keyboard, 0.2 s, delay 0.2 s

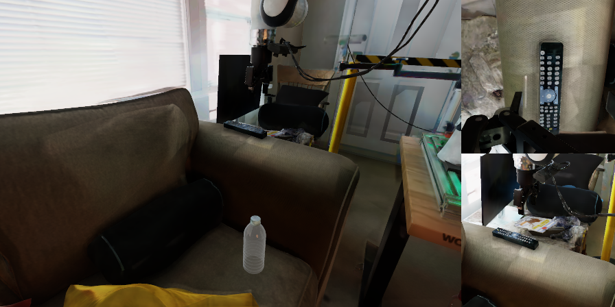R 108 155 857, 0 100 1, -62 1 -79, 88. Camera 469, 0 42 91, 100 -1 0

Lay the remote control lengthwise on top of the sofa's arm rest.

esc
